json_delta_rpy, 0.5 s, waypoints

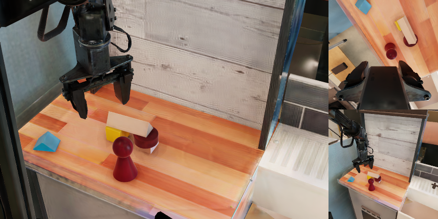R 262 130 147, 0 1 -100, 89 -46 0, 55. Camera -124 -192 530, 67 39 -63, 50 -87 0

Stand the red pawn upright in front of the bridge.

{"arm": {"position": {"x": -0.1, "y": -0.1, "z": 2.9}, "rotation": {"roll": -0.8, "pitch": -0.6, "yaw": 0.4}, "grip": 0.99}}
